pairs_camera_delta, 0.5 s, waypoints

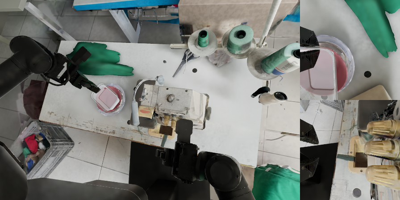R 61 220 711, -18 19 97, 97 19 14, 29. L -263 -52 875, 41 31 86, 66 55 -51, 2. Camera 858, -26 -20 -94

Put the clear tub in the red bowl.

R: position x=+0 y=+0 z=+0 grip=+1 | L: position x=+0 y=+0 z=+5 rotation rx=+0.6 ry=-0.3 rz=-0.1 grip=+24
